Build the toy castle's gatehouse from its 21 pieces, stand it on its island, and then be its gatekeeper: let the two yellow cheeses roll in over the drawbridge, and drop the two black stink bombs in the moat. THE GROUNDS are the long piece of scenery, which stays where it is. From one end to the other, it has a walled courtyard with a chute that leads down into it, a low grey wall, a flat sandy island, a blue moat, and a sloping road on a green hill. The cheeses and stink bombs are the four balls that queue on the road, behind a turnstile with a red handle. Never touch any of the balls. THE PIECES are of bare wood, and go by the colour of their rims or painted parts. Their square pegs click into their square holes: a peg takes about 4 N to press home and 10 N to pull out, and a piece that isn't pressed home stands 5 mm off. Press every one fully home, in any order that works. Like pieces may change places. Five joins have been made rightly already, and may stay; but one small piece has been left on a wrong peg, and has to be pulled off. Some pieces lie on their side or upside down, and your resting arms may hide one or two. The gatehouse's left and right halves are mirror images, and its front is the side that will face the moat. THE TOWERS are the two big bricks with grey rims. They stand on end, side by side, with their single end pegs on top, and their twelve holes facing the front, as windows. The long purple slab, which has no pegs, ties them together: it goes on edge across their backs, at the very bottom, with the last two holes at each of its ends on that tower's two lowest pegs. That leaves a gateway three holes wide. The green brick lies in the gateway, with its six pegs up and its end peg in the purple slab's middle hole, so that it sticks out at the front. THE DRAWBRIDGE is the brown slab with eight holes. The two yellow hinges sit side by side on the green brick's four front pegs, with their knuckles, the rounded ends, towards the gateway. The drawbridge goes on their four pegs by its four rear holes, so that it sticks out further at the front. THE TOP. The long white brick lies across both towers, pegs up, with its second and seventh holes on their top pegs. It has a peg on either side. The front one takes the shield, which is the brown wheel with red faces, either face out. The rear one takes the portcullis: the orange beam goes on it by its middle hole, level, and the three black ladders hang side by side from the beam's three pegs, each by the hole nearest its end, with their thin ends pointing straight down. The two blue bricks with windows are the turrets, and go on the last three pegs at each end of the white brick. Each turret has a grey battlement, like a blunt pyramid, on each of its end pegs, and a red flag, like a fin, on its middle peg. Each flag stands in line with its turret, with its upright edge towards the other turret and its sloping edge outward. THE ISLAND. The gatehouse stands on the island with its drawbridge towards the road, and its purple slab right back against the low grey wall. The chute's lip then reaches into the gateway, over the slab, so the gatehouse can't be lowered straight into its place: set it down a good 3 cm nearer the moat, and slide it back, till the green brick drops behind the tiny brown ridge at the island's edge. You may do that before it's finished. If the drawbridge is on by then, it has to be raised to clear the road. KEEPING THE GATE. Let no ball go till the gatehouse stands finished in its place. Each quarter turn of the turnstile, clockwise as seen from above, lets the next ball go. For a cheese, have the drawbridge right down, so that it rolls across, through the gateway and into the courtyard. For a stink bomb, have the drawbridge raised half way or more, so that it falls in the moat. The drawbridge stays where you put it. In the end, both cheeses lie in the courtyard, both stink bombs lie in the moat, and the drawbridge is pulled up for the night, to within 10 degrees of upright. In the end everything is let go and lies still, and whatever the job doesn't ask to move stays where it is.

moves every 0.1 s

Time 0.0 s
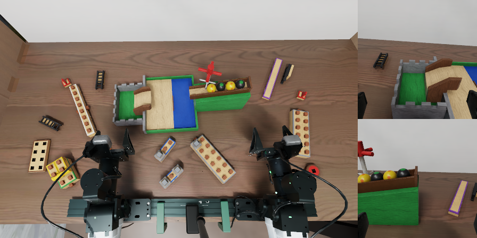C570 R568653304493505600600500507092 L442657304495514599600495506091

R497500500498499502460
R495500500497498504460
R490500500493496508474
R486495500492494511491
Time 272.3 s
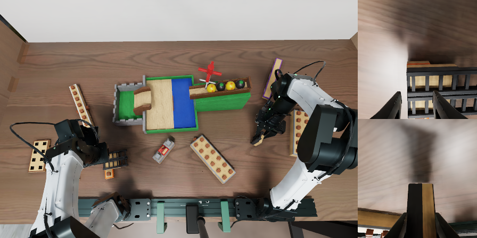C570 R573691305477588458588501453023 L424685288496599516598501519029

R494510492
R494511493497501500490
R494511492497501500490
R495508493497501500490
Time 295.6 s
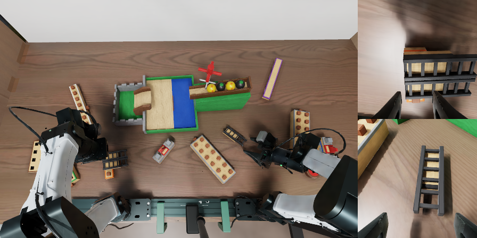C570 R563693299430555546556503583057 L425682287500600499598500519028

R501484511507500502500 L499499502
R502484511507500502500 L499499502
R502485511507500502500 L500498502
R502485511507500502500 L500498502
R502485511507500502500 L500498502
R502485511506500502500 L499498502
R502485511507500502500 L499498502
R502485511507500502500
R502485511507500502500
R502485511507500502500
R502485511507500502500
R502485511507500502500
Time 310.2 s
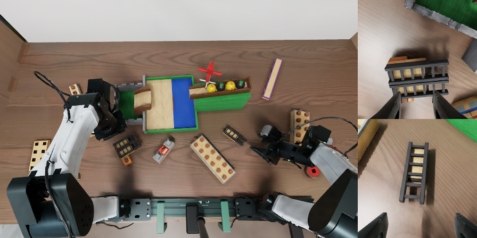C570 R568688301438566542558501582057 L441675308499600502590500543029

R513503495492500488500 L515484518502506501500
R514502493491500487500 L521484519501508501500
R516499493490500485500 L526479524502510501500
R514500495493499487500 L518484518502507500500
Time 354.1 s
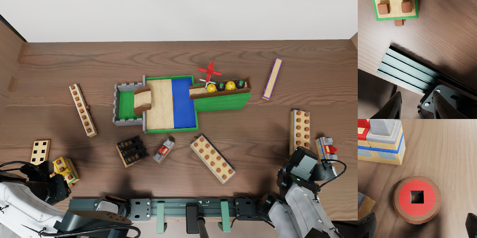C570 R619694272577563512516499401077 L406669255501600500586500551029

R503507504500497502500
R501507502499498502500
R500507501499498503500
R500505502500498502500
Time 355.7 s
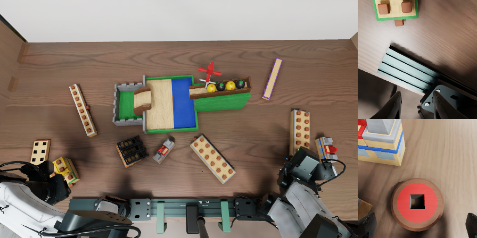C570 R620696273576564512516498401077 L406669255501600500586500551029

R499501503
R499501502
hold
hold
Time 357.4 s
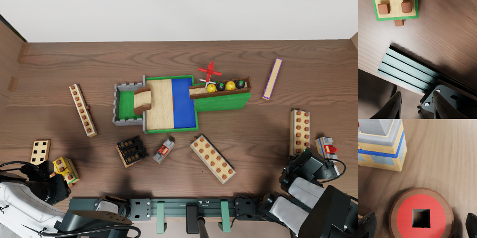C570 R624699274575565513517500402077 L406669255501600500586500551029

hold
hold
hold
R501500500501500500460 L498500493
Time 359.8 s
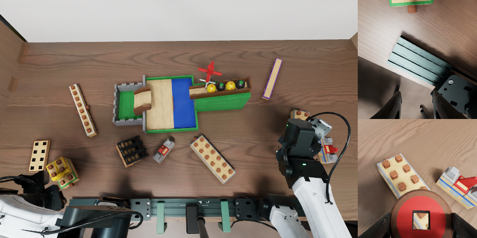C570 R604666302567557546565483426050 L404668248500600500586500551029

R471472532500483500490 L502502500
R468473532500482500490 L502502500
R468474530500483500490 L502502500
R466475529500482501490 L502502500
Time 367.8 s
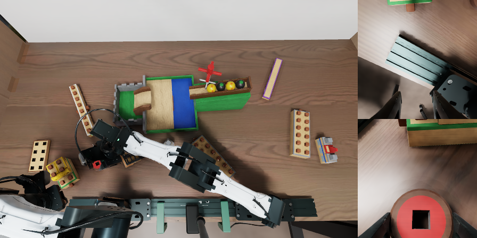C570 R416699282435567463450498586050 L404669248500600500586500551029

R497504497498498502490
R499505496497498501490
R499504496497498501490
R499503496497498501490
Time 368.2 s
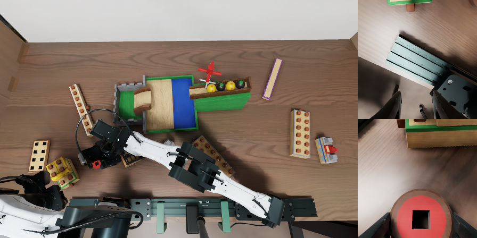C570 R416699282435566463449498586050 L404669248500600500586500551029

R500503496497499500490
R500504496
R500504496
R500504496
R500504496
R500504496
R500504496
R500504496
R500504496
R500504497
R500502497
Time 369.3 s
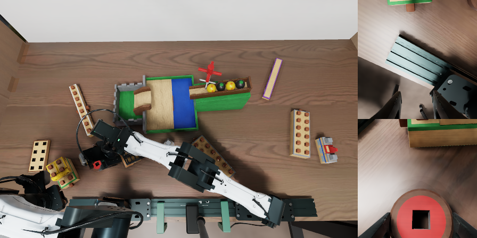C570 R416700282435565462449499586050 L404669248500600500586500551029

hold
hold
hold
hold
R499500499500500500528
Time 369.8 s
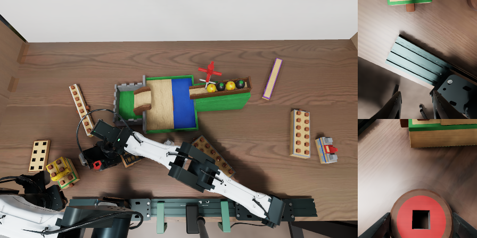C570 R416700282435565461448499586055 L404669248500600500586500551029

R499500499500500500528
R499500500500500500517
hold
hold
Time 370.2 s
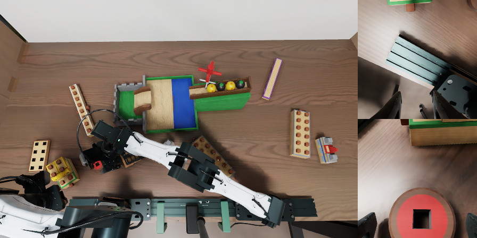C570 R416701282435565461448500586077 L404669248500600500586500551029

R498498500
R498497500
R498496500
R498496500
R498496500
R498496500
R498496500
R498496500
R498496500
R498496500
R498496500
R498496500
R499497500
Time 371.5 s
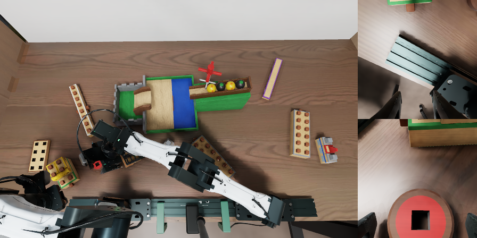C570 R416700282435565461448499586077 L404669248500600500586500551029

hold
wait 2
R504495502 L495497504501497499500
R508491505 L490493508502495499500
R516484509 L480488516503489498511
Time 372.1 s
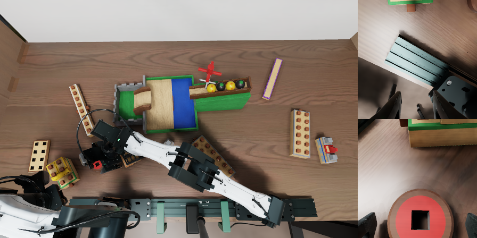C570 R416701282435565461448500586077 L403669248502600500584498554031

R523476513 L471481523505486499511
R525465516 L468480529506482498505
R523460517502499503500 L468482532506480497500
R518463513503498504500 L473485529505481497500
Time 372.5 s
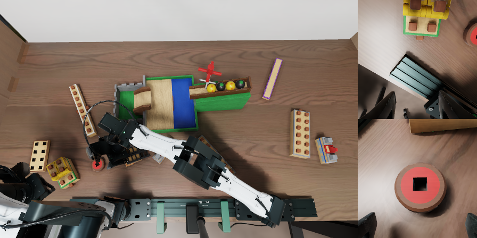C570 R423696287436566461450503587077 L393664256504600505575494566039

R515467509503498504500 L475487530505480496500
R514472505502498504500 L474488533505480495500
R513475503502498503500 L476490531505482495500
R509478502502498503500 L477492533504481494500
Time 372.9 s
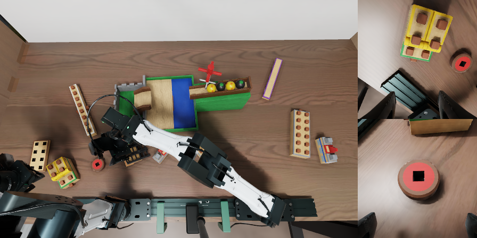C570 R426693289436566461450503586077 L386662265507599510562488578039

R506480501502498503500 L477492536504480494500
R505482500502498503500 L478494533504482495500
R504482500502499503500 L480497535503481494500
R504482500502499502500 L481498538503481492500
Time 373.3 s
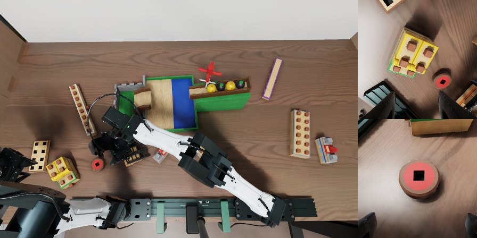C570 R427692289436566460449503586077 L379661275511598514546482587039

R504482501502499502500 L483499535502483493500
R504482501502499503500 L484501536502482492500
R502481502503499504500 L484502539502481492500
R503481502503499503500 L486503536502483493500
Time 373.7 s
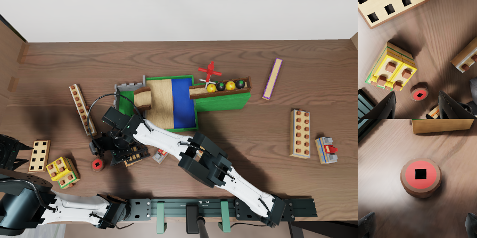C570 R427693289436566460449504586077 L374662286515597518530478593039

R503481502503499503500 L490506538501482491500
R502481502503499504500 L490507540500481490500
R502481502503499504500 L491507537500483491500
R503481502503499503500 L494511537499482490500
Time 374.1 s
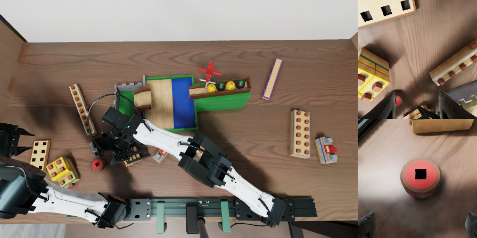C570 R427693289436566460449503586077 L371665297521596521513476596039

R503481502503499503500 L495511539499481489500
R503481502503499503500 L496511536499484491500
R502481502503499503500 L500514537498483489500
R502481502503499503500 L501516539497482489500
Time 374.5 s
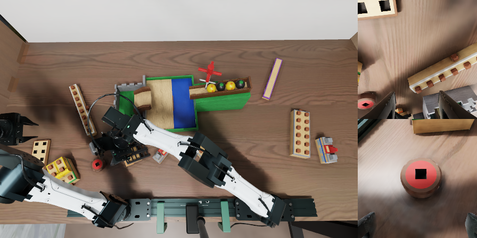C570 R427693288437566460449503586077 L369669308526594523495478597039

R502481502503499503500 L501515536497484490500
R502481502503499504500 L505518536497484489500
R502480502503499504500 L507519536496483488500
R502483502502500503500 L507518533496485489500
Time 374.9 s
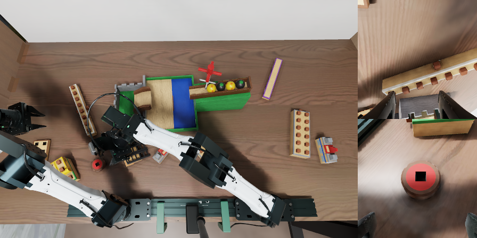C570 R427691289436566460449502586077 L371675319532592524478482596039

R503487501 L511522533495485488500
R503490501 L512522531495485489500
R503490501 L511521529495486490500
R502489502 L511519525495488491500
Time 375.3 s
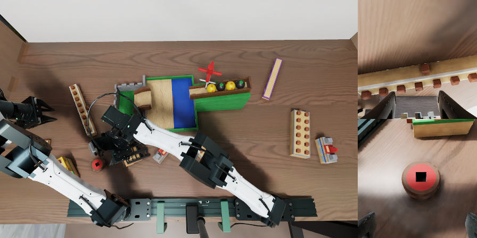C570 R427690288436566460449502586077 L375681328538589524465491593039

R502489502 L509516520496490493500
R502489502 L508514516497492494500
R502489502 L507513514497494495500
R502489502 L506512513498495496500
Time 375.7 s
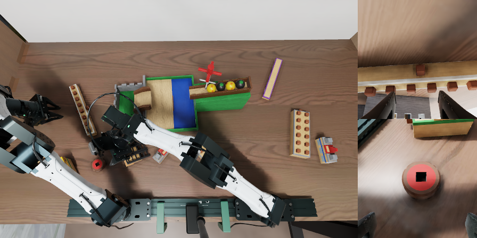C570 R428690289436565460449502586077 L378685331542588523457497590039

R502490502 L505512511499497497500
R501494501 L505511509499498498500
R501498499 L507512507499499497500
L509515505498499497500
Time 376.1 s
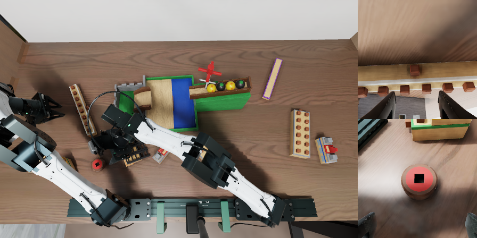C570 R428688289435565461449501586077 L378686333541588525455496589039

L509515503498499497500
L509513501497499496500
R501498499 L506509501498500497500
R500498500 L505507502
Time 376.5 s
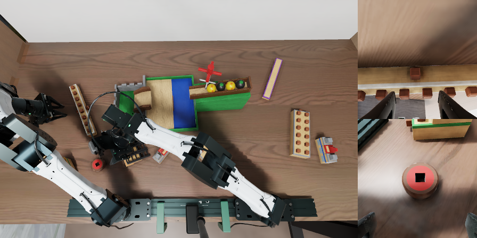C570 R428688289435565461449501586077 L379687333542587524454497589039

R500497500 L504508502
R500498500 L504508502
R500498500 L504507502
R500498500 L504507502
R500498500 L504508502
R500498500 L504508502
L504508502
L504508502
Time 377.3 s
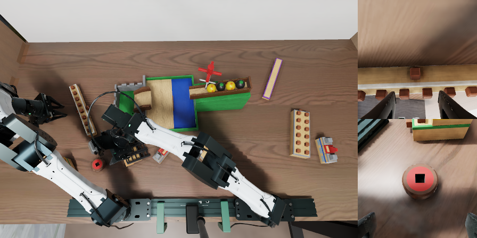C570 R428688289435565461449500586077 L379687334542587524454497589039

L504508502
L504507502
L503506502
L503506502
L506511503
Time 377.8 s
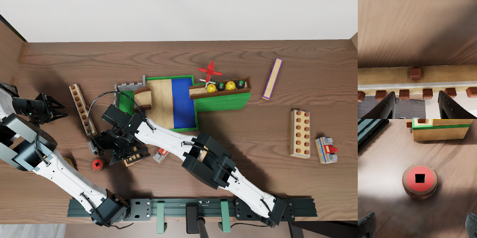C570 R428688289435565461449500586077 L379688334542587524455498589039

L508516504
L511518503
L511516503498499497500
L509512502
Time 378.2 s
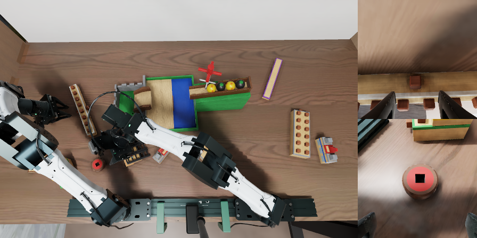C570 R428688289435565461449500586077 L381692335543587524455498589039

L508511502
L508511502
L508511502
L507510502
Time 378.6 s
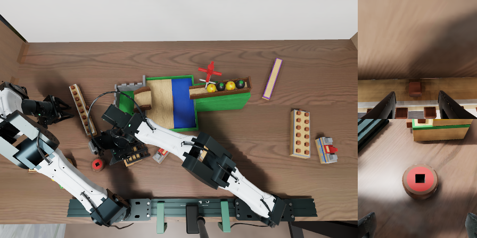C570 R428688289435565461449500586077 L382695335543587524454499589039

L506507501
L505505501
L504504500
L504504500
L504504500
L504504500
L504504500
L504503501
L504503500
L505506501
